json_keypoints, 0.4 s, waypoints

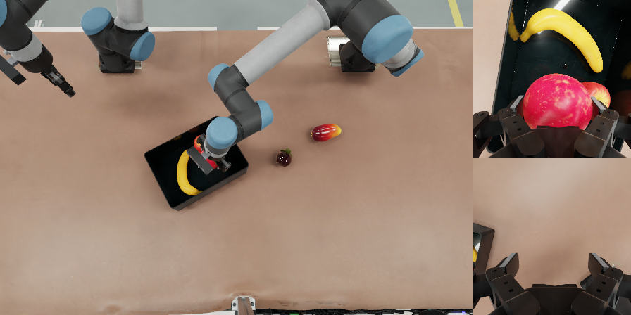R 335 -535 344, 2 -2 -100, -66 -75 0, 85. L 502 -97 144, -8 -17 -98, -73 -67 17, 76. Camera 808 -20 1087, -31 1 -95, 1 100 1
{"right": {"points": [333.2, -532.9, 463.8, 369.8, -495.9, 343.7, 300.7, -574.8, 344.1]}, "left": {"points": [511.5, -77.4, 262.2, 467.3, -129.2, 152.4, 536.8, -65.4, 136.0]}}

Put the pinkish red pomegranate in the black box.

{"right": {"points": [333.1, -532.9, 463.7, 369.8, -495.9, 343.5, 300.6, -574.8, 343.9]}, "left": {"points": [502.7, -140.9, 172.8, 473.1, -182.1, 60.6, 511.9, -143.6, 50.0]}}
